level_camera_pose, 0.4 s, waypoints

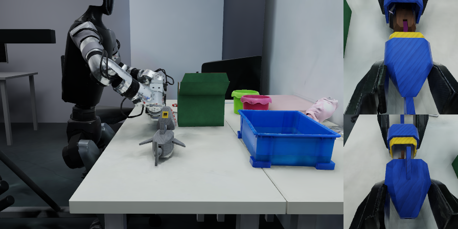R -58 229 1114, -4 44 90, 100 3 2, 41. L -61 234 1192, -1 62 -78, -100 -2 0, 41. Camera 272, 0 20 98, 100 0 0
R485557528496544590600503502041 L485558548499562422400498500041

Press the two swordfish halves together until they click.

R485557528496544590600503503028 L485559544499563422400498499028
